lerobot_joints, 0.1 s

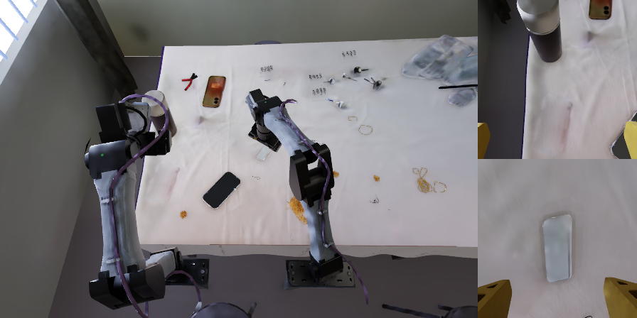R joints 23 132 118 -70 8 57, 446 -67 82, 15 -9 -98, -57 -82 -1, 63. L joints 13 72 85 -61 5 11, 320 287 312, 67 6 -74, 2 -100 -6, 92. Camera -82 14 950, 46 2 -89, 1 -100 -1
{"right_j1.pos": 22.8, "right_j2.pos": 132.2, "right_j3.pos": 117.8, "right_j4.pos": -69.6, "right_j5.pos": 8.3, "right_j6.pos": 57.0, "right_grip.pos": 67, "left_j1.pos": 12.7, "left_j2.pos": 72.1, "left_j3.pos": 84.8, "left_j4.pos": -60.6, "left_j5.pos": 5.5, "left_j6.pos": 10.9, "left_grip.pos": 99}

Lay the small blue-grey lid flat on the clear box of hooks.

{"right_j1.pos": 22.9, "right_j2.pos": 133.0, "right_j3.pos": 118.6, "right_j4.pos": -71.0, "right_j5.pos": 8.5, "right_j6.pos": 57.4, "right_grip.pos": 67, "left_j1.pos": 12.4, "left_j2.pos": 73.7, "left_j3.pos": 89.5, "left_j4.pos": -75.1, "left_j5.pos": 6.7, "left_j6.pos": 11.3, "left_grip.pos": 100}
